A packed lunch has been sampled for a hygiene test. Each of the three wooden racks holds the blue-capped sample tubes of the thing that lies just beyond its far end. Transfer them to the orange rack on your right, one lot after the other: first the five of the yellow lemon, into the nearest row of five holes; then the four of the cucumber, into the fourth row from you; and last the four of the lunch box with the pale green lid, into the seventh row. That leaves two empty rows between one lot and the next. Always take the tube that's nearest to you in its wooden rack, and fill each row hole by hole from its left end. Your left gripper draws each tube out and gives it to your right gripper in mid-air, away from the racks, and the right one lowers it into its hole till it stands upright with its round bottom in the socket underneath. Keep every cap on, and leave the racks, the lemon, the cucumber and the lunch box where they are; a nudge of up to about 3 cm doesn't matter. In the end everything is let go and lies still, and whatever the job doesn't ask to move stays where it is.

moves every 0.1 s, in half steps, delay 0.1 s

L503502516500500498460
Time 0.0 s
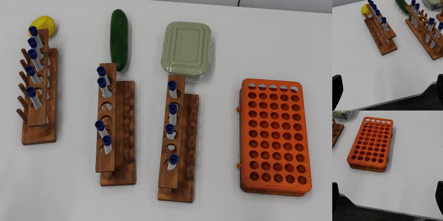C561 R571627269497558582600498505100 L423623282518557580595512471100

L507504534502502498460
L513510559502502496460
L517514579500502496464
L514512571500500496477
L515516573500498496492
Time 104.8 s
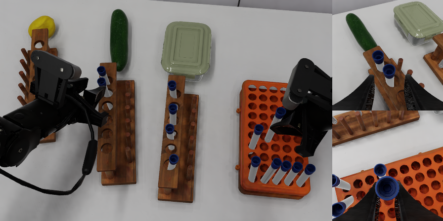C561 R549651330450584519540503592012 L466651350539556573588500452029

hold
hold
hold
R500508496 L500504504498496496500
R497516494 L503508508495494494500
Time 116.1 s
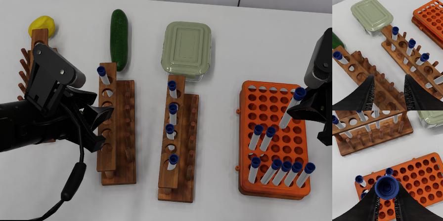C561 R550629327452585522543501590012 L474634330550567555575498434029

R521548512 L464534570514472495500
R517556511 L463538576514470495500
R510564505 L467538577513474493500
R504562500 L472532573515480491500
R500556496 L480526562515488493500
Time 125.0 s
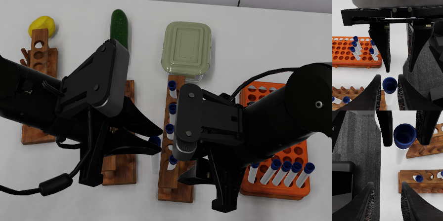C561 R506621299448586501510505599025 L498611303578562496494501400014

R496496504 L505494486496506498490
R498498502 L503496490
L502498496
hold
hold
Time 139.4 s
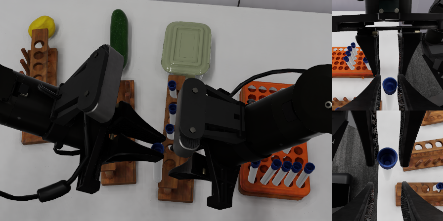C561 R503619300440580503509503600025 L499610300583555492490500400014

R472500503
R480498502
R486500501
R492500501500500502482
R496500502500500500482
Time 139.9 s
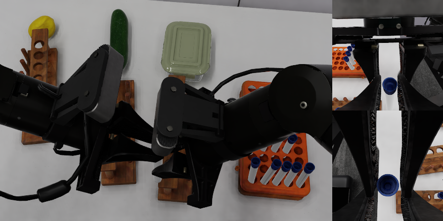C561 R498619300440580503509503600020 L499610300583555492490500400014

R500498500500500500493
R500498500
hold
hold
L500500500500500500516
L498500500500500500516
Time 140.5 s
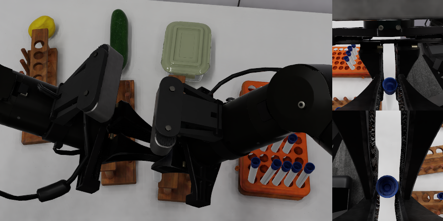C561 R498619301440580503509503600012 L499610300583555492491500400016

L498500500500500500511
R504500498 L498500500
R522502502 L492502503500492502500
R541502504 L486506505501486506500
R562502517500504500490 L483514514501478508500
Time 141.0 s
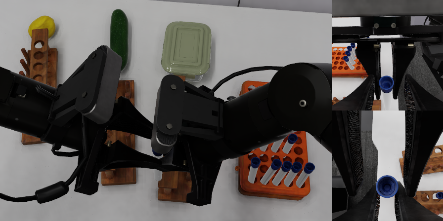C561 R499619301440580504510503599012 L499610300583555492491500400029

R577502527500508500490 L480524520501472512500
R571500526498508500490 L482526522501472512500
R565502530498508500490 L486528523501472512500
R564504536498508500490 L488530523501472512500
R564504542498508500490 L490532525501470512500
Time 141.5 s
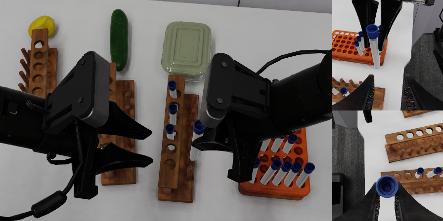C561 R513619310441580509518502598012 L495614302580560505507499400029

R563506551500510500490 L490532527501468510500
R559508555500512500490 L491532529501468510500
R555508557502512500490 L493532529501468508500
R554510559502512500490 L493534531503468506500
R552512562500512500490 L495534533504468504500
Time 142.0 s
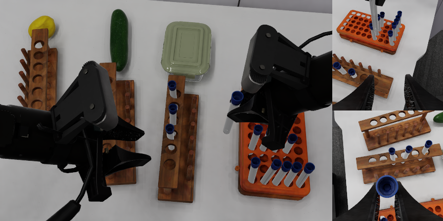C561 R526621322443581516528501596012 L493622306573566519527498404029

R552514564500512500490 L495532533504470504500
R550518564500510500490 L497534534504470502500
R548522562498508500490 L499540536504468500500
R548524562498508500490 L501546536506468497500
R543536558496506500490 L506552542508470495500
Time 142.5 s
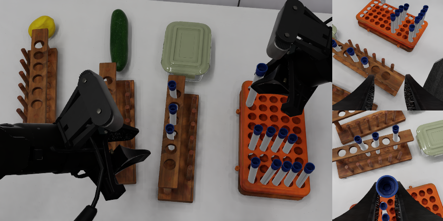C561 R537625336446581522537500593012 L491629310566567533547498412029

R539546553494504501490 L508556545509472493500
R537550549494502501490 L510556545509472491500
R523560532 L516556547511478489500
R512562517 L520550546513484487500
R505560508 L524542542513492487500
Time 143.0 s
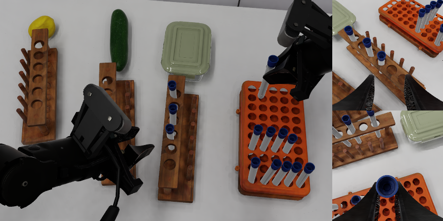C561 R544635346447583520540504592012 L491642318560564548563500422029

R502554504 L525532532513498487500
R502542500 L520522524511500489500
R502536498 L518514522507500491500
R502530498 L520508520505502493500
R502528496 L520506518505502493500
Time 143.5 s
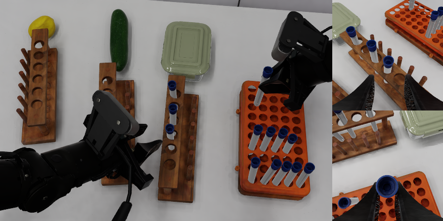C561 R544644347447582520539503592012 L494649323561559553565500424029

R502526496 L522502518507502493500
R502524496 L524498518507502493500
R502524496 L524498518507502493500
R502524496 L524498518506502495500
R502520496 L520496516506502495500
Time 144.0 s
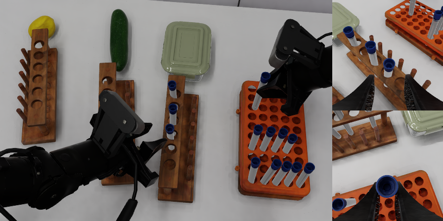C561 R544648347447582520539503592012 L496651325562558553565500424029

R501512494 L515494513506502495500
R501508494 L513494509506502495500
R501506494 L511492509504502496500
R501506494 L511492507504502496500
R501506494 L511492507504502496500
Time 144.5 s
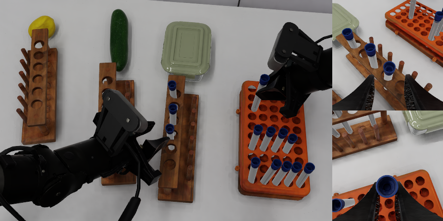C561 R544650347447582520539503592012 L497651326562558553565500424029

R502504496 L509494505
L507496505
L504498504
hold
hold
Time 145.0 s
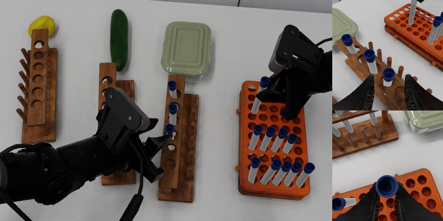C561 R544650346446582520539504592012 L498651327564556554564500423029

hold
R502506502 L502504502502502502500
R502512504 L505510506504504504500
R502518504 L509512509506504503500
R500524502 L511514513509504505500
R500532500 L513512513506504503500
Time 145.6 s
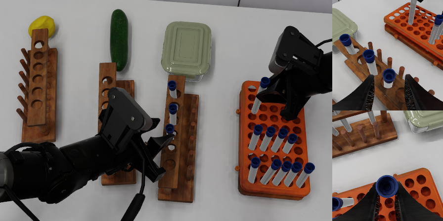C561 R545652347446582520539503592012 L499652328564555554563502423029

R500538500 L513512513
R500544500 L511508511
R500548500 L509506507
R500544502 L506504503502500500493
R500538502 L502502502502500502493
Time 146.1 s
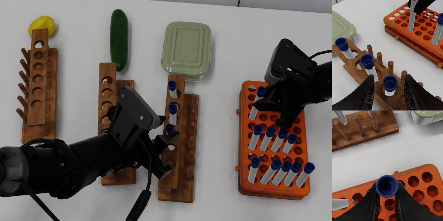C561 R545660347446582520540503592012 L502654330564555554562504422028

R500528502500500500508 L502500502500500502482
R500520502 L500500502500500500485
R502512500500500500514 L498502500500500500494
R500506500500500500508 L498504498498500502494
L498502498500500502494
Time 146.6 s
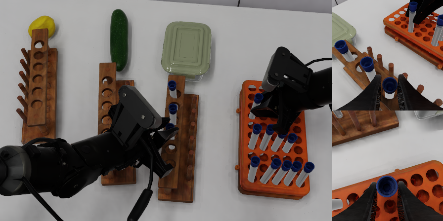C561 R545664347446582521540503592020 L502654331564555554562505422015

hold
hold
hold
hold
R500500498500500500505 L498494498
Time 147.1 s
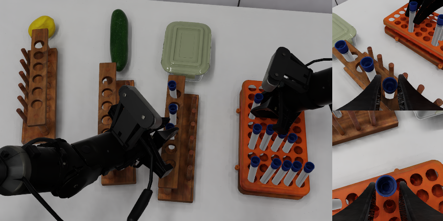C561 R545664347446582521540503592020 L502654331564555554562505422015

R502498498500500500505 L498486498
R512480495 L498460496
R519464492 L498436496
R520428480500498500500 L500406498
R515398469 L502388496
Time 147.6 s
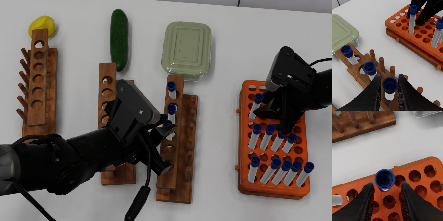C561 R547663346446582521540503591025 L501649330563556554563505422015

R494386450500490502500 L501382490496504500490
R474384438500486502500 L501382484494508503490
R457394424500482502500 L499392462489520509490
R444406413500482502500 L497402442487534513490
R440426411498482500500 L496428434489540511490
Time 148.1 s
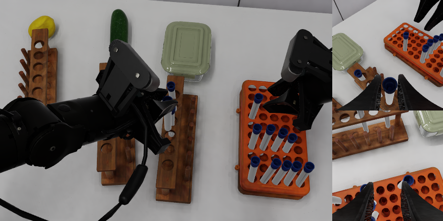C561 R544641337444580519535502594025 L501627328564560549558504419014

R444442417496484500500 L494448438491538509490
R451454426496486500500 L493462446493534507490
R453458428498488500500 L494468452494532505490
R451460426498488500500 L494470454498532502490
R451462428498488500500 L494470456498532500490
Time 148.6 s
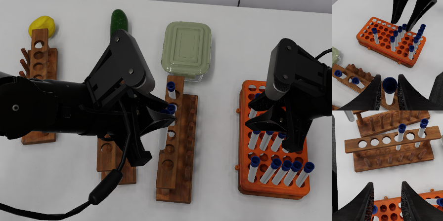C561 R532630323441580513525503597025 L501618316569567528536501407014

R449464428498488500500 L494470456500534500490
R447466428498488500500 L494472456500534498490
R447468428498488498500 L496474456500534498490
R446472433498488498500 L496474458500532496490
R450476440498490498500 L497476462499530494490
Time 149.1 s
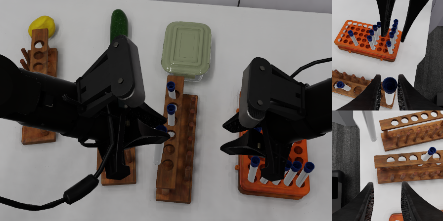C561 R521623310439579508517503599025 L500615308573567510514500401014

R457480450500492500500 L497478468499526494490
R464482459 L497480472501522494490
R475486470502496500500 L498482478501518494490
R476490484 L498484482499514494490
R479492492 L499484484499512494490
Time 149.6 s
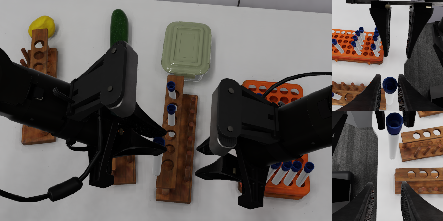C561 R512620300438579503511505599025 L500613303576565499499500400014

R480492498 L499486484500510496490
R482492500502500498500 L499486486500510496490
R484492503 L499488488500508496490
R482492506 L499486488500508496490
R483492508 L499488488500508496490
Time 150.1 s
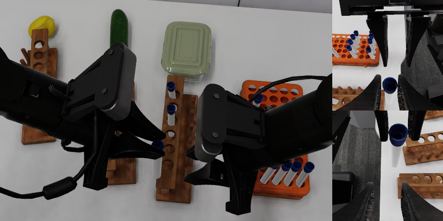C561 R508620299439579502510505599025 L499612302577564495494500400014

R485492509 L499488488500506496490
R491492509 L499490492
R495494509 L499490494
R497494508 L499492494
R499492508 L499492492
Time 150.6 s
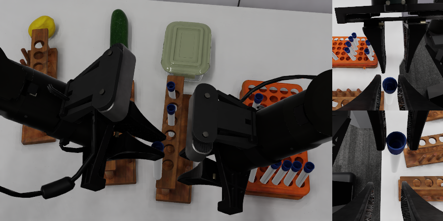C561 R506620299439579501510506599025 L499612301577563494491500400014

R499492508 L499492494
R499494506 L500494496
R498496504 L500496498
hold
hold
